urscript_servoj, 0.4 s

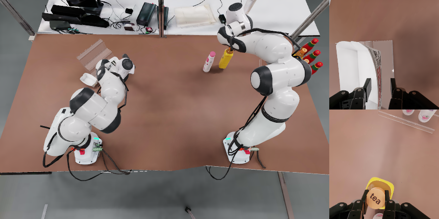R joints 23 16 -15 -103 -16 118 95, 635 -493 245, 6 -33 -94, -98 -20 1, 30. L joints 78 -44 -111 -136 -10 157 13, 533 358 106, 42 43 -80, -56 -57 -60, 33. Camera -205 0 1213, 35 -1 -94, 0 -100 1
servoj([0.3996, 0.2865, -0.2701, -1.7893, -0.2819, 2.0573, 1.6638]) # right
rq_move(165) # right
servoj([1.3659, -0.7679, -1.9388, -2.3697, -0.1739, 2.7468, 0.2312]) # left
rq_move(155) # left

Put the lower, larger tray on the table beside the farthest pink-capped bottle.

servoj([0.4407, 0.2810, -0.2544, -1.8656, -0.3023, 2.1064, 1.7617]) # right
rq_move(255) # right
servoj([1.3424, -0.8539, -1.9364, -2.3614, -0.1943, 2.7585, 0.2029]) # left
rq_move(234) # left
